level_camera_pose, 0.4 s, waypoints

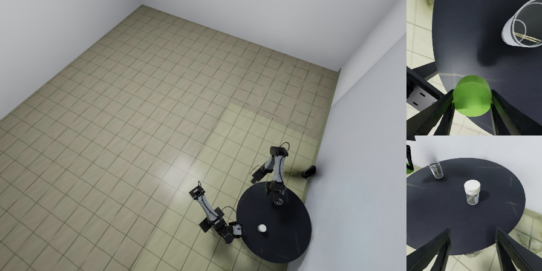R 279 1529 33, 89 46 4, 5 -1 -100, 60. L 547 1574 321, 16 98 7, -15 10 -98, 48. Camera 2056, 0 88 47, 100 0 0
R570882258589546504505499400060 L637893330516598507485510402048

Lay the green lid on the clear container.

L646878317517599500496501400043
